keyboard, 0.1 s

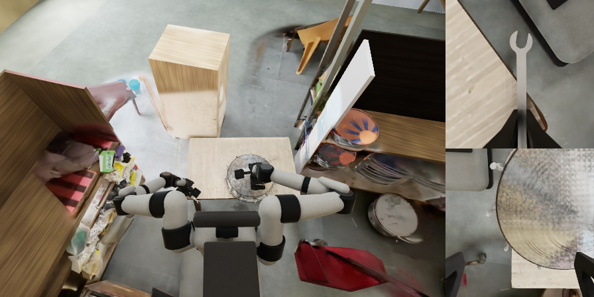R 188 1112 467, -2 100 2, -5 -2 100, 89. L -161 1327 462, 27 94 -21, -56 -3 -83, 7. Camera 1344, 2 86 51, 100 -2 0

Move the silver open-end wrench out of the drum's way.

L> z14
